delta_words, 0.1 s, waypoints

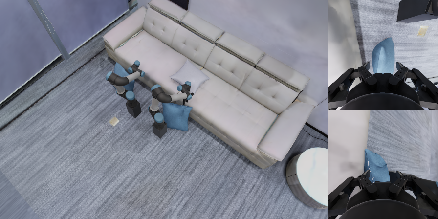R 273 2490 1364, -7 84 -54, -50 -50 -71, 85. L -456 2500 1827, -33 94 -1, -59 -21 -78, 85. Camera 2933, 0 89 45, 100 0 0

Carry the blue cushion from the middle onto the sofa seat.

R right 60 down 13 near 84 tipnear 1 cw 5 tipleft 1 open 1 L right 0 tipaway 0 open 1
